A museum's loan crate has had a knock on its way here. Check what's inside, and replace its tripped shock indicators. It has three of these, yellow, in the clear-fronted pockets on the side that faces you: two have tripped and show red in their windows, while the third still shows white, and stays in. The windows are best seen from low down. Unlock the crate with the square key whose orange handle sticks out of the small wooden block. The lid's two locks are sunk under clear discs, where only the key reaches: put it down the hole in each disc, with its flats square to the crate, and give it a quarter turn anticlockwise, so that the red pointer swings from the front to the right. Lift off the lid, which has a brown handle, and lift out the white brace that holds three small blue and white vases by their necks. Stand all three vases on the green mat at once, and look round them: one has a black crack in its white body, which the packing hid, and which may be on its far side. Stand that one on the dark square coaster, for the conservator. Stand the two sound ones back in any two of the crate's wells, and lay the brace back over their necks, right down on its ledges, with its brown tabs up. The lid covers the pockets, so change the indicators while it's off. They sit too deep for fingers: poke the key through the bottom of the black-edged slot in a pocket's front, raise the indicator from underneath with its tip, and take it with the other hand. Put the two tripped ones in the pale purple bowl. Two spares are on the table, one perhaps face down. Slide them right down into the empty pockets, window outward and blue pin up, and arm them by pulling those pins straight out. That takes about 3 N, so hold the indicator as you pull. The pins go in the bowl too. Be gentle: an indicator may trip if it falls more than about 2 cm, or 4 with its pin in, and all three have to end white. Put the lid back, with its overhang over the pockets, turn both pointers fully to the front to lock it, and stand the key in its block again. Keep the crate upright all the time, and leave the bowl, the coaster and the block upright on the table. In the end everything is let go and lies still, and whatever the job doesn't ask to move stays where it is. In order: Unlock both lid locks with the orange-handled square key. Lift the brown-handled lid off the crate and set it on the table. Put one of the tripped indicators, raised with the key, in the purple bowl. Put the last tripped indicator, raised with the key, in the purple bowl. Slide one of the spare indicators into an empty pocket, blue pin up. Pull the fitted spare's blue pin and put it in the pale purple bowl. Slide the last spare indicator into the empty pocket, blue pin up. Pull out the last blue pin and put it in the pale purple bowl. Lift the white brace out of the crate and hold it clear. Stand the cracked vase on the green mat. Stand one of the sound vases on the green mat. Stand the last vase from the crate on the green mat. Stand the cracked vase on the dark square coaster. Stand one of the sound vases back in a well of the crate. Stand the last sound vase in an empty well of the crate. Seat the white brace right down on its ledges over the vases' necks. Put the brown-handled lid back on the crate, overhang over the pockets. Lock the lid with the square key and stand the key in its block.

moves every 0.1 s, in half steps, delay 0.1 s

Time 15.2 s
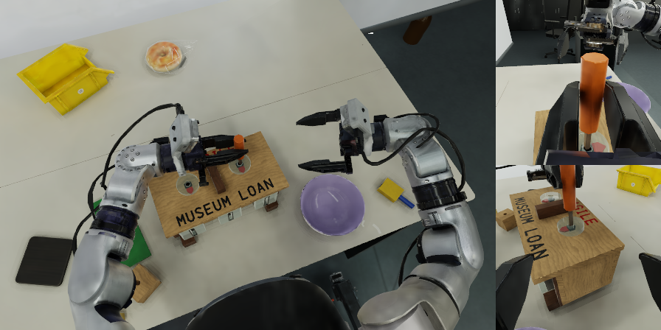C565 R518630321404527499500502600082e575622273 L499627317599502517517501401016e448618260

L498514499
L498512499
L498510499
L500510500
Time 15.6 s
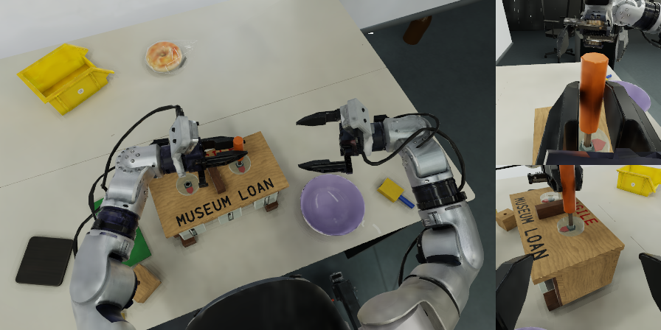C565 R518630321404527499500502600082e575622273 L498628317599502517517501401016e448619260

L500510500
L500510500
L500508500
L500504500
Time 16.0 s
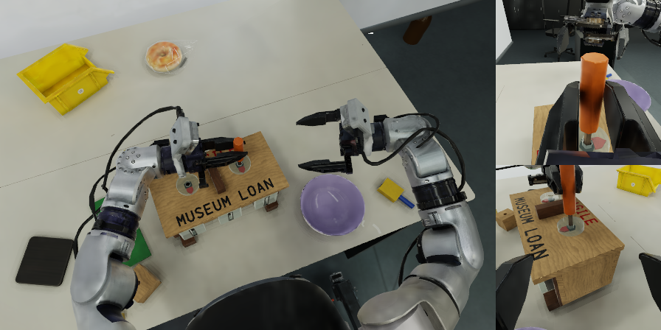C565 R518630321404527499500502600082e575622273 L498629317599502517517500401016e449619260

hold
hold
L500500500500496500490
L500500500500492500490
L500500500500482500490
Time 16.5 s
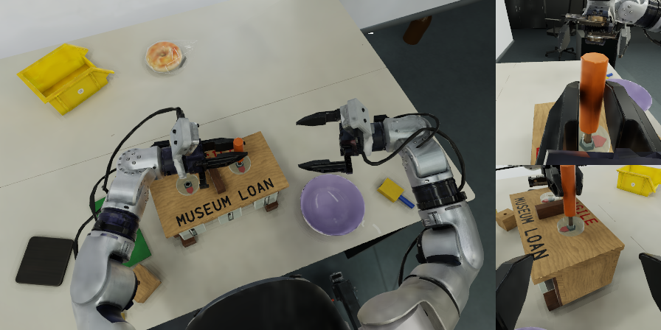C565 R518630321404527499500502600082e575622273 L498629317598503519519500402016e448619259

L499498502501474498490
L499498504501464498490
L499498504500458500490
L501498504498454499490
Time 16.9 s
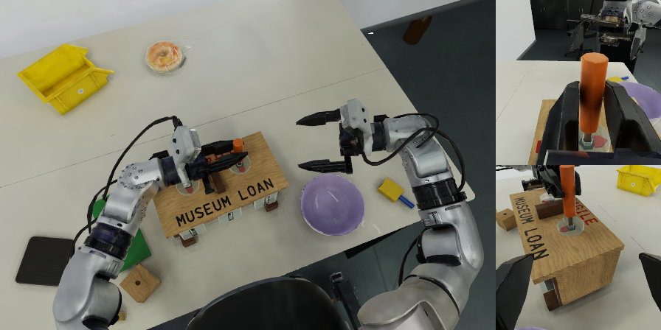C565 R518630321404527499500502600082e575622273 L498630318594502535535501406016e442621253

L499498504498452499490
L499498504500452500490
L499498504500452500490
L497498501500452500490
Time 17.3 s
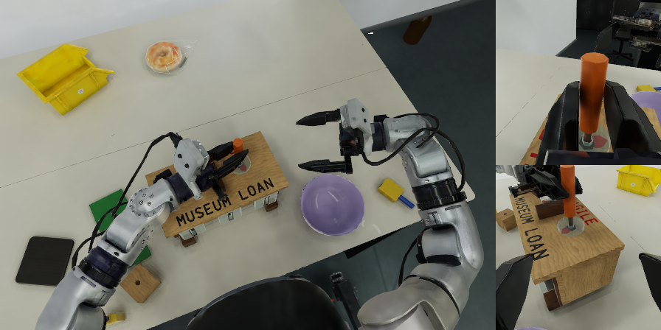C565 R518630321404527499500502600082e575622273 L497630319579502561561500421016e438624246

L497498501500454500490
L497498501499454502490
L496498499501454503490
L496498499501452503490
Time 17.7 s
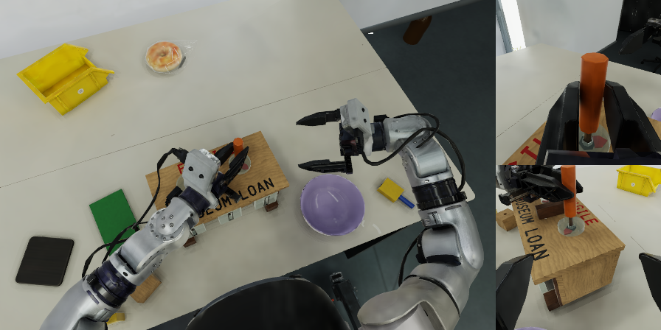C565 R518630321404527499500502600082e575622273 L496630320558503582582499442016e438627245

L496498499502452501490
L494500498502454501490
L494500498502454501490
L494500498501454503490
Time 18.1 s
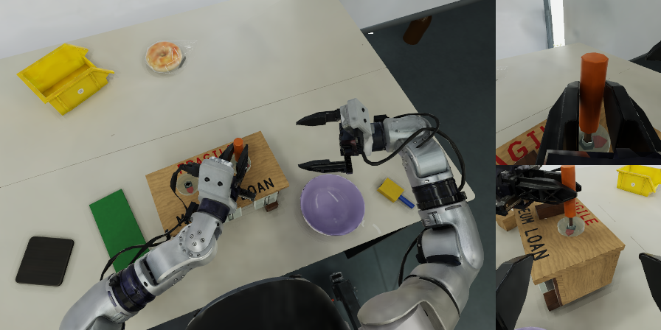C565 R518630321404527499500502600082e575622273 L495630320528503596596500472016e445631247

L494500498501452503490
L495500496501458503490
L495500496501462503490
L497498497501474503490
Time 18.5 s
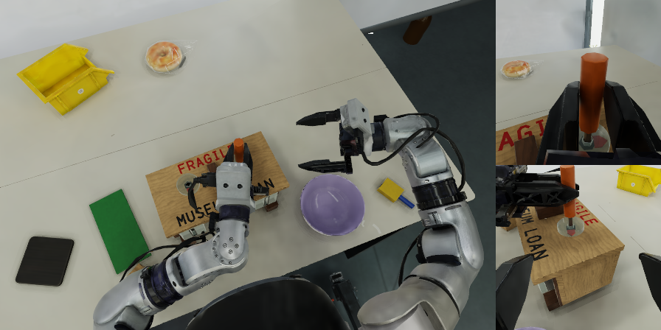C565 R518630321404527499500502600082e575622273 L494630320504503600600500496016e452635251

L497498497501482503490
L499498497501492503490
hold
L501498498502504501490
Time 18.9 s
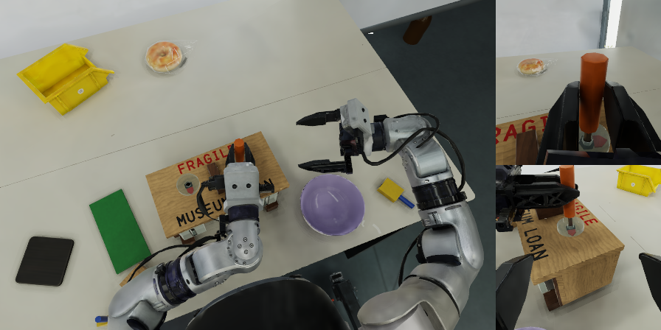C565 R518630321404527499500502600082e575622273 L493630320494503600600501506016e456636253

L501498498502508501490
L503496497502518501490
L503494499501522498490
L503482499501518496490
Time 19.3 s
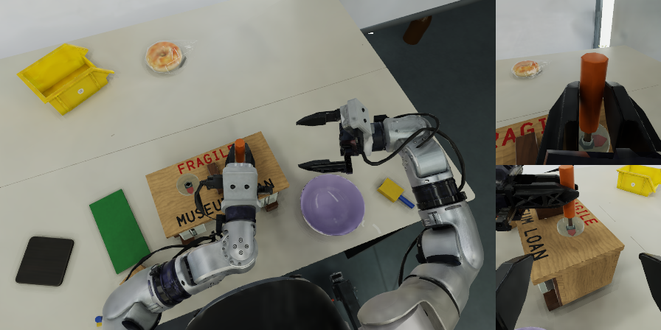C565 R518630321404527499500502600082e575622273 L494630320503503600600503497016e453635252

L501472498501510496490
L501454498503506499490
L501444498
L498452499
